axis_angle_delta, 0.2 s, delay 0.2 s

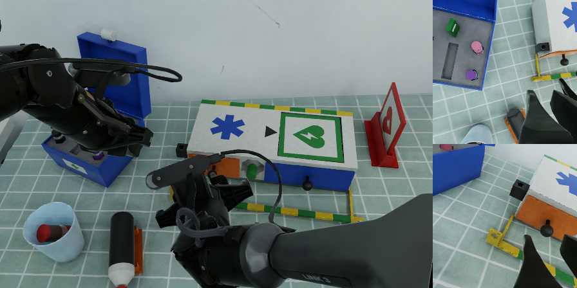R 359 66 65, 85 8 -52, 23 -95 23, 33. L 369 175 152, 36 -22 -91, -31 -94 10, 22. Camera 10 22 557, 66 3 -75, 0 -100 -4

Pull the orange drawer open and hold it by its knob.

right position: -0.2 -0.9 0.1; rotation: -0.60 -0.65 -0.47 5.8; gripper: 3.4
left gripper: 2.2
